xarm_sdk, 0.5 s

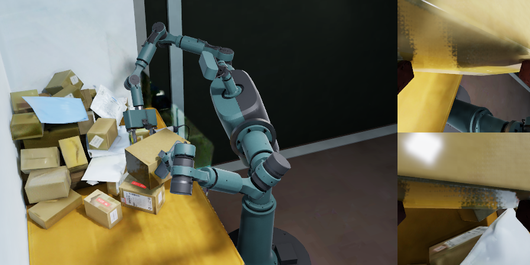R 552 -126 240, -8 63 -77, 77 53 35, 86. L 447 24 242, -9 -75 -66, -65 -46 61, 86. Base. Head 0 72. Camera 541 1434 1350, -12 -82 -56, -99 14 0
right.set_servo_cartesian([551.8, -126.3, 240.4, 155.7, -31.9, 137.9])
right.set_gripper_position(850)
left.set_servo_cartesian([447.3, 23.8, 241.9, 137.3, -26.3, -32.4])
left.set_gripper_position(850)
base.move(0.0, 0.0, 0.0)
head.move(0.0, 72.0)

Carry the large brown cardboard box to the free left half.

right.set_servo_cartesian([557.4, -103.7, 243.6, 155.8, -31.8, 135.8])
left.set_servo_cartesian([458.7, 50.2, 243.7, 137.1, -26.5, -34.9])
head.move(0.0, 71.8)
